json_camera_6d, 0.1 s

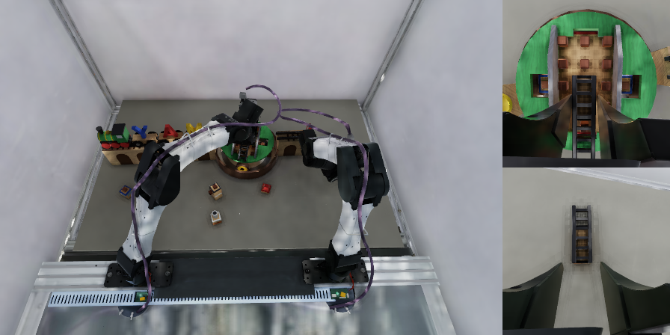R 331 11 1014, 84 13 53, 23 81 -54, 51. L -20 -109 1009, 11 -17 98, 99 13 -9, 32. Camera 902, 2 -54 -84
{"right": {"position": [0.331, 0.011, 1.014], "rotation": [0.500, -0.575, -0.647, 0.225, 0.808, -0.544], "gripper": 0.051}, "left": {"position": [-0.020, -0.109, 1.009], "rotation": [0.116, -0.975, -0.187, 0.987, 0.134, -0.085], "gripper": 0.032}}

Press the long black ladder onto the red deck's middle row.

{"right": {"position": [0.331, 0.011, 1.014], "rotation": [0.499, -0.575, -0.648, 0.225, 0.808, -0.544], "gripper": 0.052}, "left": {"position": [-0.028, -0.083, 1.025], "rotation": [0.144, -0.984, -0.107, 0.987, 0.151, -0.063], "gripper": 0.000}}
